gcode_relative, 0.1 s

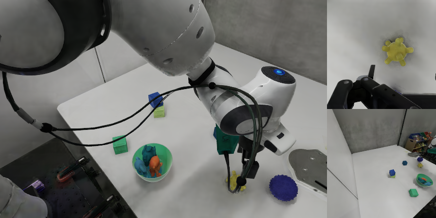R 580 -303 145, 0 0 -100, 79 61 0, 88. Camera 174 -404 728, 48 55 -68, 73 -68 -4

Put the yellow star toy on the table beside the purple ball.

G91 G1 X0.0 Y0.0 Z0.0 A0.0 B0.0 C0.0 S87.4
